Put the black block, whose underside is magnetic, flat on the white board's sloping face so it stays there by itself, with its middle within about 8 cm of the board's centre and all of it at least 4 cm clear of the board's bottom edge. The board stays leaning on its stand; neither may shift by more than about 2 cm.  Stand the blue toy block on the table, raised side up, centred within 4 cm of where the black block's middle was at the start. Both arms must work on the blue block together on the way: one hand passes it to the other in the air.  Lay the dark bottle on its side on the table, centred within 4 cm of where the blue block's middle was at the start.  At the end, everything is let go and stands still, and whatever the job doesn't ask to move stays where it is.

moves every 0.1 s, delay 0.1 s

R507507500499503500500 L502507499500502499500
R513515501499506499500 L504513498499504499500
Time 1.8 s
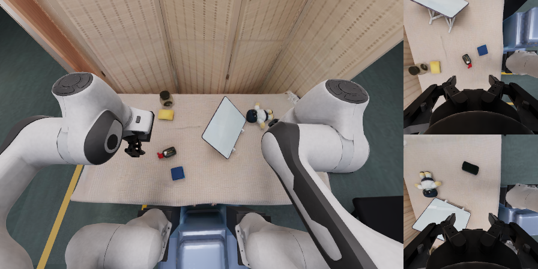C568 R564640293500600501494501400085e558554175 L442637299503600501494501400085e433555179

R525526502497516498500 L508524497498509497500
R534537503495524497500 L511533496496514495500
R541543504492531495500 L514541496494520493500
R543545505491534494500 L516545498492523491500
R543545507490536494500 L518548500491525490500
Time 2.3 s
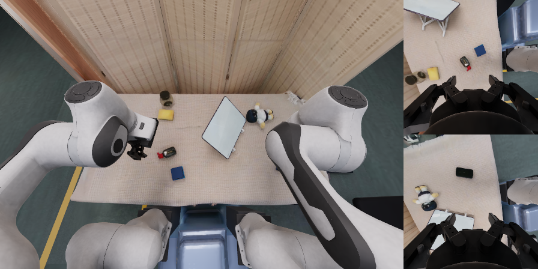C568 R573647292501600498470499405085e556552180 L444644297505600498480499402085e431554181

R542543508490536494500 L519548501491526489500
R542541509490536494500 L519548501490526489500
R542539510489536494500 L519548501490526489500
R542538511489536494500 L518548501490526490500
R542539511489536494500 L518547501491526490500
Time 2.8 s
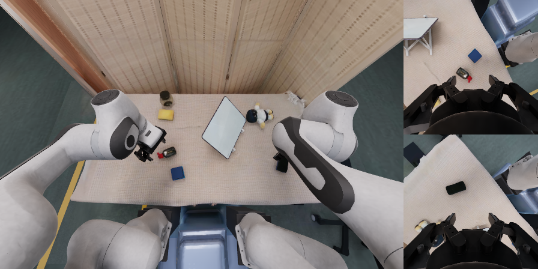C568 R587661293502599487430492429085e557548197 L449659295513598485448494415085e428549196

R542540511490536494500 L518546502491526490500
R542542511490536494500 L517545502491526490500
R541543510490536494500 L516546502491526491500
R541543509490536494500 L515546502491526491500
R540544508490536494500 L514547500490526491500
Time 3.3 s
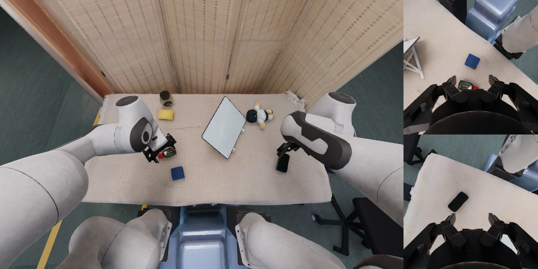C568 R601674294499597476405491471085e564547217 L455674293516594470422494438085e431547214

R540546506490536494500 L514547499490525491500
R538548504490536494500 L512546497491524492500
R535550502490536494500 L511545496492523492500
R528550500491532495500 L509540495493518493500
R522549498492528496500 L509536495495514494500
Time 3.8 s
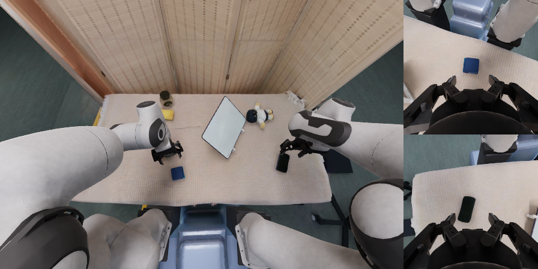C568 R613688294491594468402497518085e575551234 L459689290513589456406497467085e438548233

R513543497495520498500 L508530495496509496500
R506537497497514499500 L508525495498506497500
R501524499498508500500 L507518497498503498500
R500514501499505500500 L506512499
R500507503500504500500 L505508500
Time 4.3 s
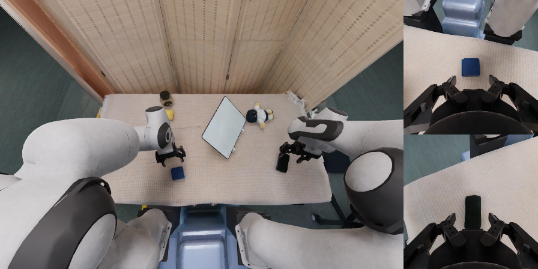C568 R617701292487593464407502537085e581557244 L460697288510587452403499477085e443551241

R500504504500503500500 L504507502
R500504503 L504507502
R500504502 L503506502
R500504502 L502506501
R500504501 L502504501
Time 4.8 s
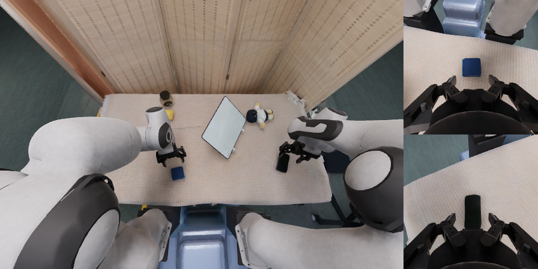C568 R617702292487593465408502539085e582557244 L461698288512587451403500477085e443551243

R500504501 L501502500
R501503501
hold
L500498500
L500498500
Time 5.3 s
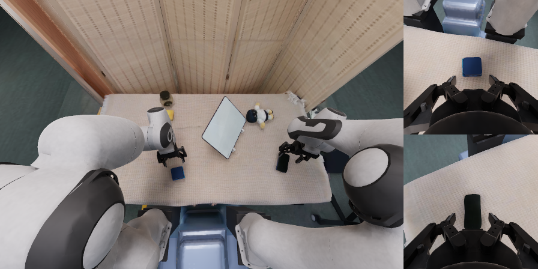C568 R617703293486592464408502540085e582558245 L461699288511586451403500477085e444552245

L500498500
L500498499
L500498499
L500498499
L500498499
L500498499
L500498499
R497505497 L501505495
R495511495 L502512490
R494517492 L502520486
R494522490 L503526482
R494522490 L502527483
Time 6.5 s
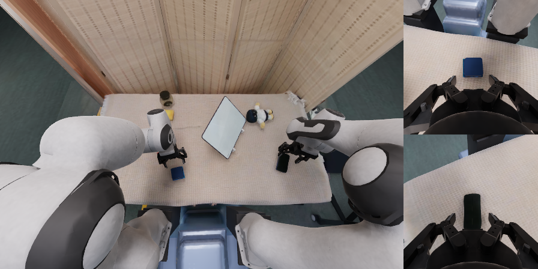C568 R616705292487593465408502539085e583558246 L462701287513587452403501476085e445552245

R495521491 L502527485
R496517492 L501525488
R497514493 L500522491
R498510495 L500517494
R498506496 L499512496
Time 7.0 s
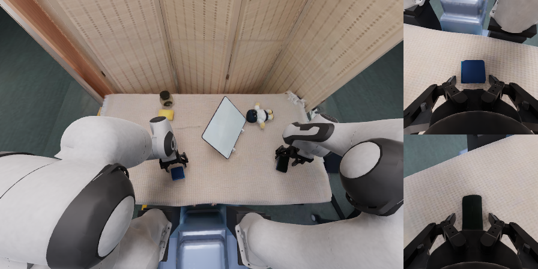C568 R615711290486592464408502539085e584560249 L463708282512587452403501476085e447554248

R498504497 L499509497
R498503497 L500507498
R498503497 L500507498
R498503497 L500507498
R498502498 L499506498
R498502498 L499505499
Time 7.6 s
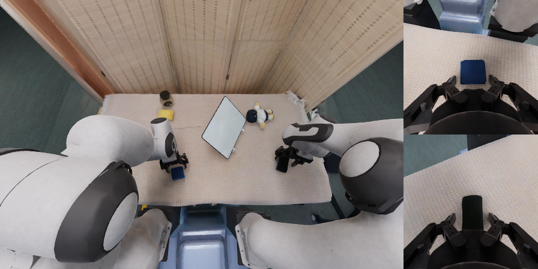C568 R615712289486592464408502540085e584560249 L463709281512587451403500477085e448554249

L499503500
L500501501
hold
L501499502
L501499502
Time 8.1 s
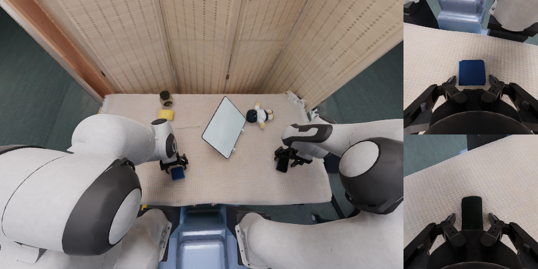C568 R615712289486592464408502540085e584560249 L463711281511586451403500477085e448555250

L501499502
hold
hold
hold
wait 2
R501500501500500500460 L500499499500499500460
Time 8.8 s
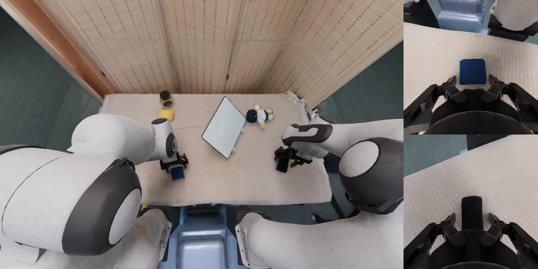C568 R615712289486592464408502540085e584560249 L463711281511587451403500477085e448555250

R501500501500500500460 L500499499500499500460
R501500501500500500460 L500499499500500500460
R501500501500500500460 L500499499500500500460
R501500501500500500460 L500500498500500500460
R500500500500500500460 L499500498500500500460
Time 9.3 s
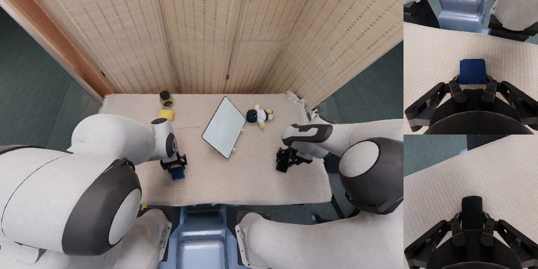C568 R615712289486592464408502540053e584560249 L463710282512587451403500477062e448555250

R500500500500500500460 L499500499500500500460
R500500500500500500460 L499500499
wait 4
R500490500 L499493499
R500480501501499501490 L499486499
R490463506504494503490 L501476499500495500490
R480447511506489505490 L502465500500490500490
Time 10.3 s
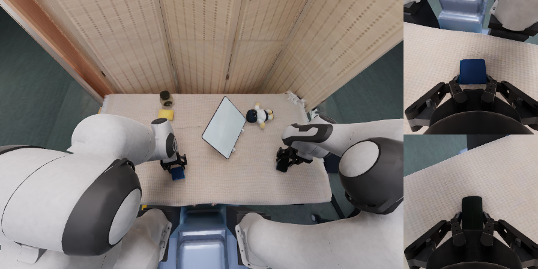C568 R615712290486593465408502540053e584560248 L463710281512586451403500477062e448555250

R461436519510481508490 L506456501500482500490
R445430526514475510490 L509452502501476500490
R432435528516472511490 L513452503501472499490
R426442526516470511490 L515454502500471499490
R425451525516470511490 L517457502500470499490
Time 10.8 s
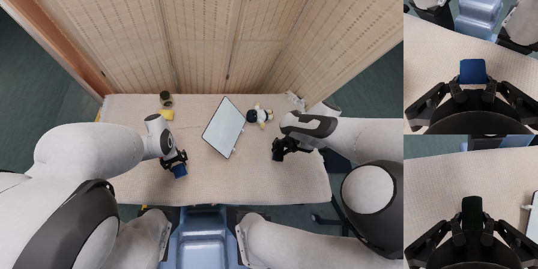C568 R600694303484596475402488517053e575553239 L467700284522587455410500456062e443551240

R426459525516469511490 L518459502500470499490
R427466526516469510490 L520461503499470499490
R428470528516470510490 L521462503499470499490
R428475531517470510490 L522463503499470500490
R429478534517470510490 L524464504500470500490
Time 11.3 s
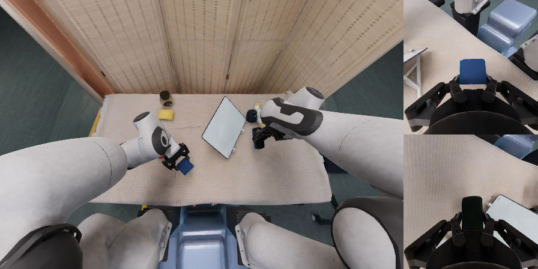C568 R571682317477596488406474478053e566550232 L474688287537586466432500426062e437547228

R432485535517471510490 L524465504501470500490
R435492535516472509490 L524466505501470500490
R446503531513476507490 L522466504501471500490
R454512527510481506490 L522467504501471501490
R467519521506486504490 L520469504501476501490
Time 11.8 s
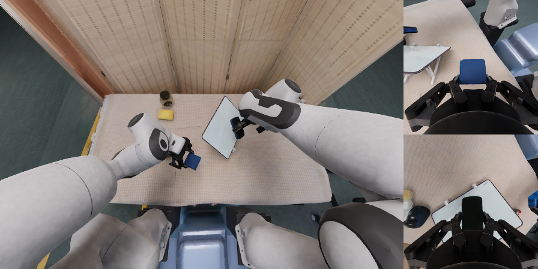C568 R545678330468595499421473445053e562550235 L483678290547586480463499407062e433546216

R476522517504490503490 L518471503501480500490
R483520513502494502490 L515474502501485500490
R487516511502495502490 L512477501501489500490
R489511509502496502490 L507483500501492500490
R491508508502496501490 L504487499501495500490
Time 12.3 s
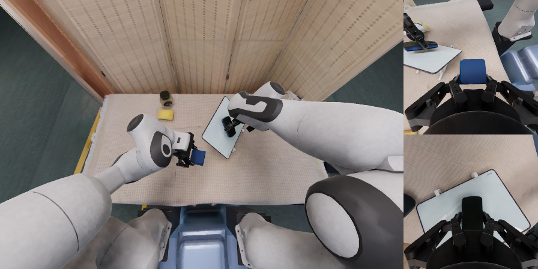C568 R537685335466594499426472439053e562554244 L489670292549586490482499402062e431547207

R493503506502496501490 L502491498501496500490
R495500504502497501490 L501493498501497500490
R497497503502497501490 L501493498501497500490
R498496503502497501490 L501493498501497500490
R498496502502497501490 L501494497
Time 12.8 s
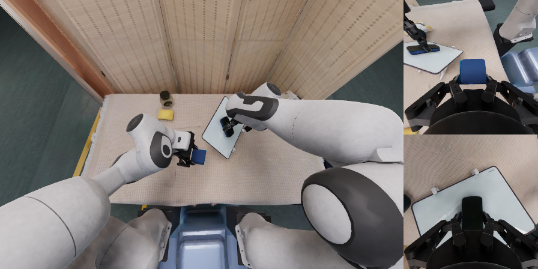C568 R535688336466594498426472439053e562555246 L490669292549586491484499401062e431547205

R498496502502497501490 L501495497
R499497502502497501490 L500497498
R500497501
R500498501
R501498501
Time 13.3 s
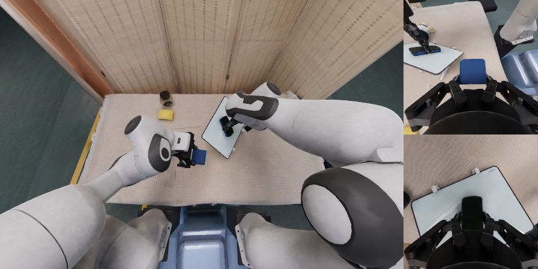C568 R535687337465594499428472436053e562555246 L490667291550586493486500401062e429548202

R501498500 L500502501
R502499499
R502500499
R502500498
R501500498
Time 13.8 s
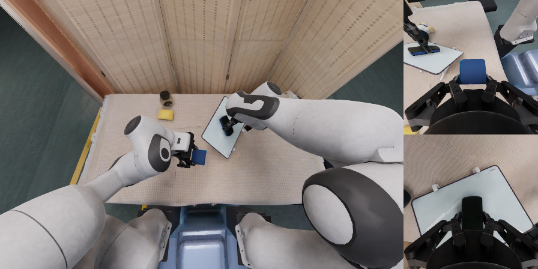C568 R535687337465594499428473436053e563555246 L490667291550586493486500401062e429548202

R501500498
R500500498
R500500498
R500500498500500499532
R500500498500500499532
R500500498500500499532
R500500498500500499525
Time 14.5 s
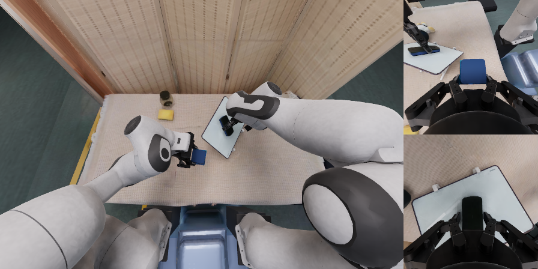C568 R535687337465594500428473436065e563555246 L490667291550586493486500401062e429548202

R500500498500500499514
R500500498
hold
L500499502
L501499502
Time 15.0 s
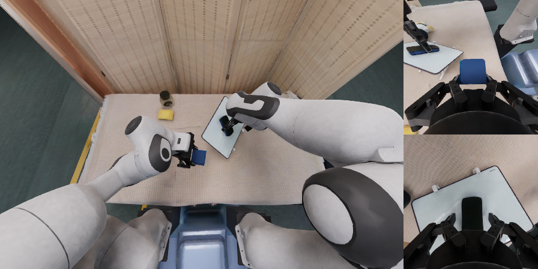C568 R535687337465594499428472436085e563555246 L490668291550587493486500401062e429548203

L500499502
L500499501
hold
hold
R507492497
R512485495
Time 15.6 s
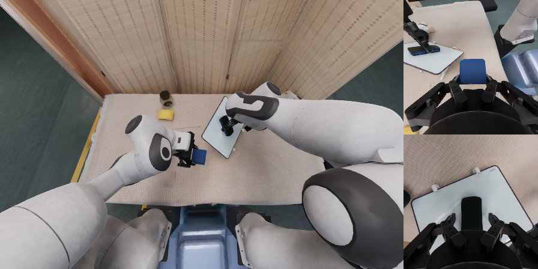C568 R534687337465594500428473436085e562555245 L490668291550587493486500401062e430548203

R519471489501498500500
R525460483502495501500
R516448468506488503500
R505441456510482504500
R488445441513478505500
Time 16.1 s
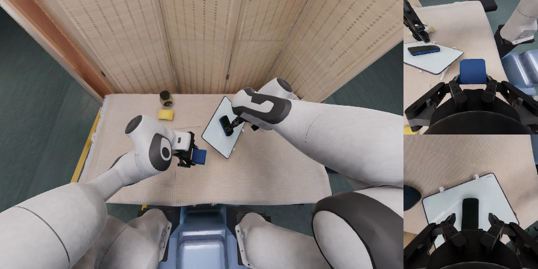C568 R539676333465594501432476430085e561551235 L490668291550587493486500401062e430548203

R475451432514476506500
R466462425515476506500
R460470423516475506500
R457479424516476506500
R456485426516476506500
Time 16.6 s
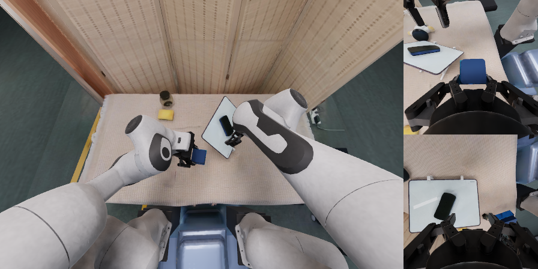C568 R529661310459591506458486410085e555547204 L490668291550587493486500401062e430548203

R457491436514478506500
R458496445513480506500
R459503463510486505500
R461508479507491504500
R465512493504495503500
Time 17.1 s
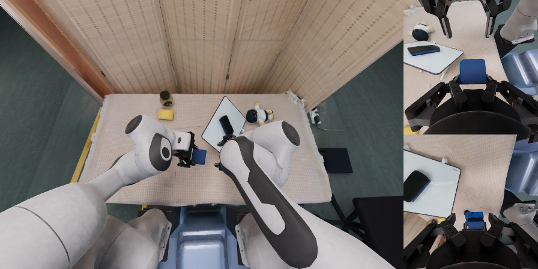C568 R514660289454588508481499402085e556552180 L490668291549587493486500401062e430548203

R467513502502496503500
R470513507501497503500
R471515509500498503500
R472515509499498503500
R472514509498498503500
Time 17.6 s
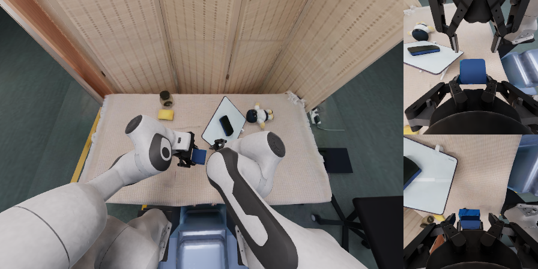C568 R506664287454588511483504402085e557552180 L490668291549587493486500401062e430548203

R473511510498498503500
R474509510498498503500
R478507510498498503500
R481505509498498504500
R484504508499498504500e491495521
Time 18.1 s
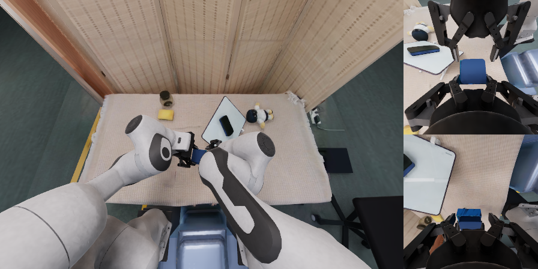C568 R502667288454588511483503401085e556550186 L490668291549587493485500401062e430548203

R485503507499498504500e492496518
R487502507499499503500
R489502508499499503500
R491502508499499503500
R494503506
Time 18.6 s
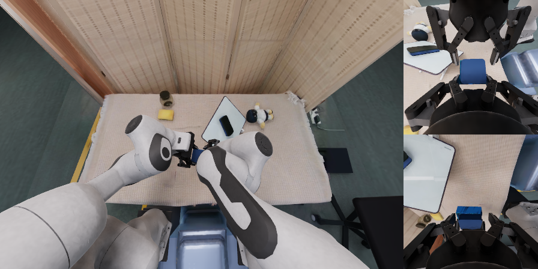C568 R499666288452587511484503401085e555549188 L490668291549587492485500401062e430548203

R497504504
R498503501
hold
R500499498
R501498498
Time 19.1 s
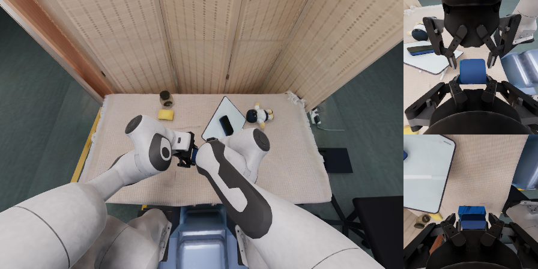C568 R498668290451587509485501401085e554548193 L490668291550587492485500401062e430548203

R501497498
R501497498
R502497498
R502497498
R502497498
R502497498
R502497498500500499460
R502498498500500499460
R502499497500500499460
R502501497499500499460
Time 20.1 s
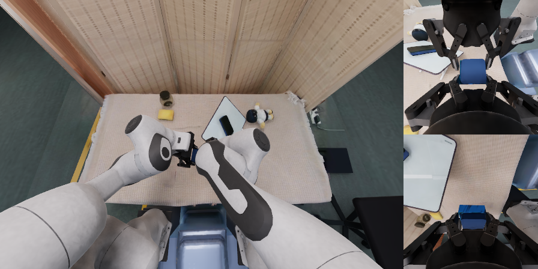C568 R497667290451586509485502401067e554548192 L490668291550587493486500401062e430548203

R502501497499500499460
R502501497499500499460
R502501497499500499460
R502501497
R501501498
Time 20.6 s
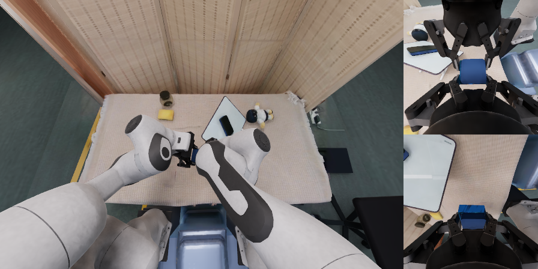C568 R497667290451586509485502401064e554549192 L490668291550586492485500401062e430548203

R501501498
R501501499
R501501499
hold
hold
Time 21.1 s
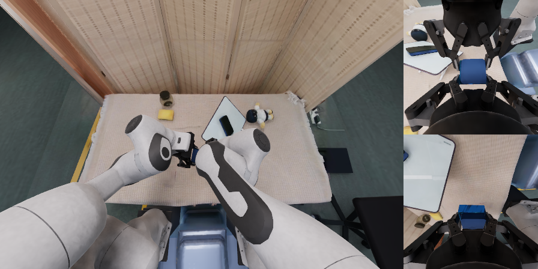C568 R498667290451587509484502401064e554549191 L490668291550586492485499401062e430548203

hold
hold
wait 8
L499500502501500500523
L499500502501500500523
L499500502501500500523
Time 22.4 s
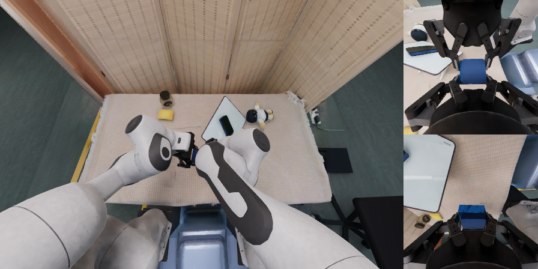C568 R498667290451587509485502401064e554549191 L490668291550586492485499401065e430548203

L500500501501500500518
R499498503 L500500499500500500505
R497497505 L501501498
R497496505 L501501498
R497497505 L501501498
R497497504 L501501498
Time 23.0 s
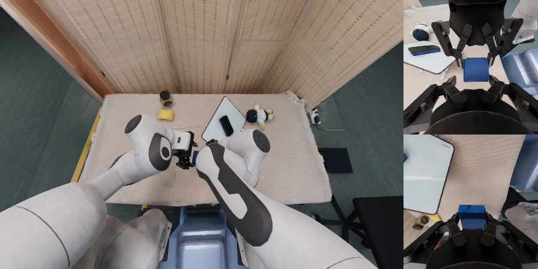C568 R498668288452588508486501401064e554549191 L490667292550587493486500401085e430548203

R497498504 L501501498
R498499503 L501501498
R499500502 L501501498
R509501500 L495499498
R519501499 L489498499
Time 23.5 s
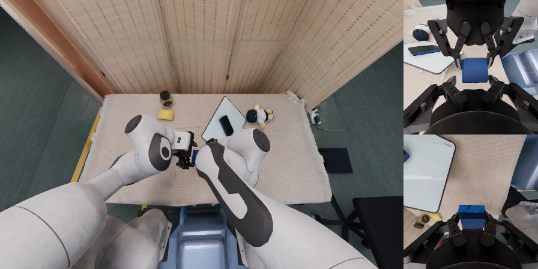C568 R498667289452587509485502401064e554549191 L490667292550587493486500401085e430548203

R538502499500501501490 L480495501
R554504498500501501490 L472493502
R572507500500503500490 L463494504499497504500
R583510502500504499490 L458495506499493509500
R588513503500504499490 L457502509498489514500
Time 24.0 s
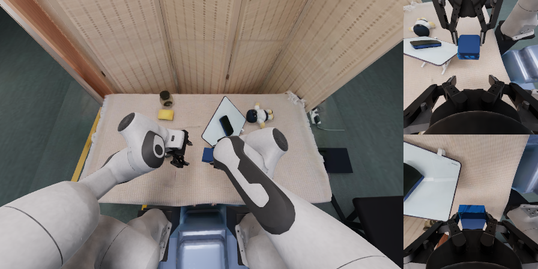C568 R514668292451586511480501402064e555549189 L482668294547588494487500401085e430548202

R588515503500504499490 L460508510496486517500
R586517503500504499490 L464516512496485520500
R584519503499504499490 L467522516496484521500
R583523502498504499490 L469529520497483522500
R582528502497504500490 L471536522496483522500
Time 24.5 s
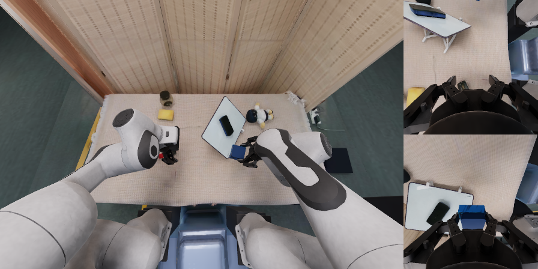C568 R547671295453586519470504405064e555549191 L467670298527596498503497400085e434548202

R583533501496504500490 L473542523495484521500
R584535502496503500490 L476544524495484521500
R585538501495503500490 L480544524495484520500
R585540500495503500490 L484544524495484518500
R585544497495503500490 L489542521496485515500
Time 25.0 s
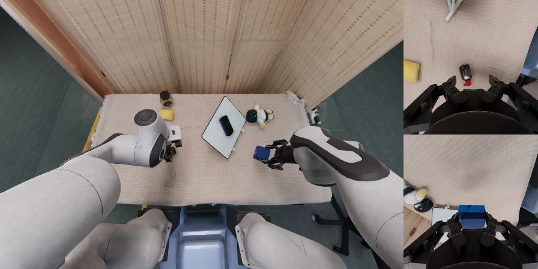C568 R578678294455586525460505408064e561547204 L455683303498600497523498403085e440547215

R584546494495503500490 L492539519497487513500
R579550490495503500490 L495535516498489510500
R574552488495502500490 L498532513498491507500
R559552488496501501490 L500528511499494504500
R546551490496500501490 L501525509500495502500
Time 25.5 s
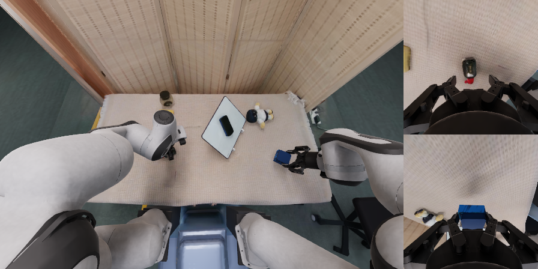C568 R608690291458587527452505412064e574548222 L451694306482598493535499406085e441548233

R528547495497499502490 L502518508500496501500
R517544498 L502512508500497500500
R508538500 L502508508
R504534501 L502506509
R502529501 L502506508
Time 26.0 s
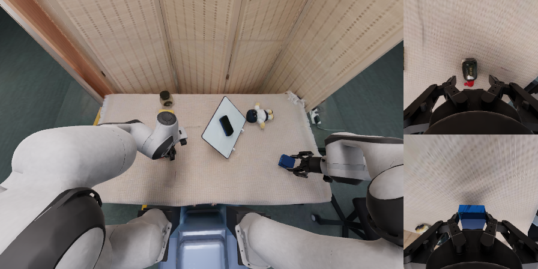C568 R618702288457587526451502413064e584554235 L451698306481598492536499407085e440550239

R502526501 L502506507
R501522501 L503506506
R502518500 L503506504
R502516500 L503504502
R502514500 L502502501
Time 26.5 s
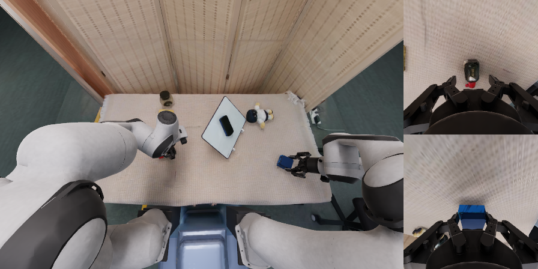C568 R618706288456586526451501413064e586556239 L451699308481598492538500408085e440550241

R501514500
R501514499 L500498500
R501513499 L499497499
R501511499 L499497499
R501506500 L499497499
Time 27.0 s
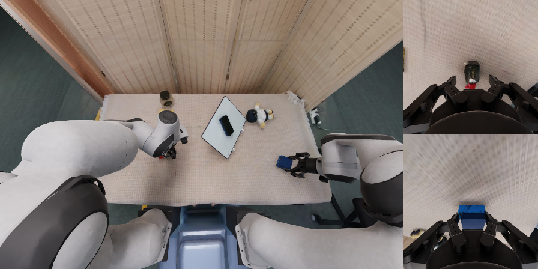C568 R618709288457587525452501412064e587557241 L451700309482598491538499408085e440551242

R501502501 L499497499
L499497499
L499497499
L499497499
L499498499
R500499500500501500521 L497505498
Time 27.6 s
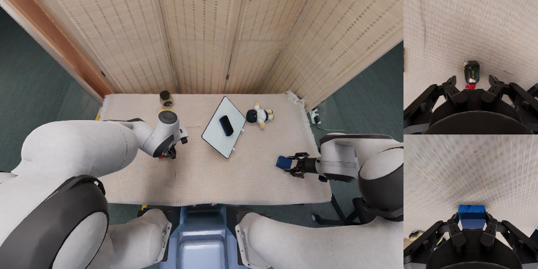C568 R618710288457587525453501412064e588558242 L451700309482598491538499408085e440551242

R500499500500501500521 L495512497
R500499499500501499521 L494519496
R500499499500500500516 L495526495
R501490498 L496530495
R502481497 L497531496
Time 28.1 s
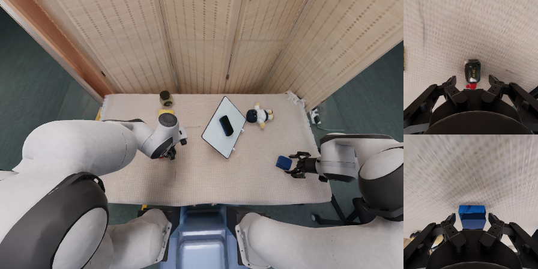C568 R619710288457587525452502412085e588558242 L450702308480598494537502407085e439551244

R506465495 L498529497
R509448493 L499526498
R510435491 L500520500
R510428490 L500515502
R504442490 L501511503
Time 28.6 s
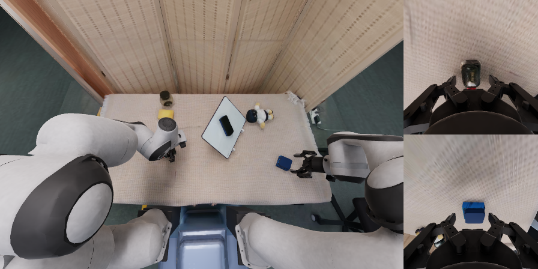C568 R623701288457587524453502412085e586555237 L449708306481598493538500407085e438553249

R498461491 L501509503
R493479490 L501509503
R490491488497500501500 L501509503
R490494488496500501500 L501509502
R491493489497500501500 L502508502
